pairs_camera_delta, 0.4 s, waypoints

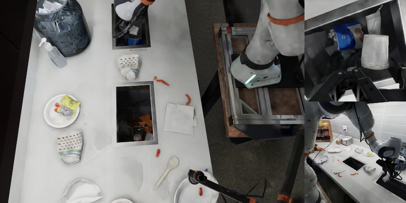R -113 -354 1046, 0 32 95, -26 92 -31, 48. Camera 904, 0 -36 -93

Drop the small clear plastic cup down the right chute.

position x=-15 y=-9 z=+10 rotation rx=-2.7 ry=-0.1 rz=-0.5 grip=-1
